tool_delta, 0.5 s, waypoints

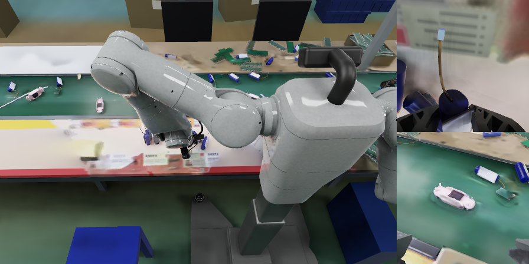R 699 738 783, -29 57 77, 93 -2 37, 79. L -35 849 630, 13 87 48, -98 18 -4, 21. Camera 886, 0 78 63, 100 0 0

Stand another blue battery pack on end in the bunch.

L481503464511504457479
